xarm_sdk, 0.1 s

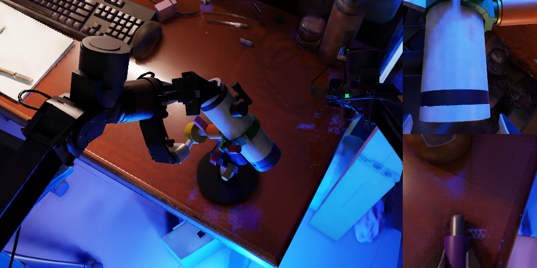R 583 -299 20, 59 -7 -80, -13 -99 -1, 19. L 391 25 308, 45 -75 -49, 38 65 -66, 71. Camera 2 -4 879, 48 4 -88, 2 -100 -3
right.set_servo_cartesian([582.8, -298.6, 20.1, -179.3, -36.7, -8.0])
right.set_gripper_position(180)
left.set_servo_cartesian([391.4, 24.6, 307.7, -126.5, 35.1, -172.3])
left.set_gripper_position(683)

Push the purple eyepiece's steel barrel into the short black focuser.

right.set_servo_cartesian([575.5, -296.0, 55.2, -180.8, -37.2, -5.6])
right.set_gripper_position(0)
left.set_servo_cartesian([385.5, 43.0, 324.5, -126.3, 35.4, -172.4])
left.set_gripper_position(697)
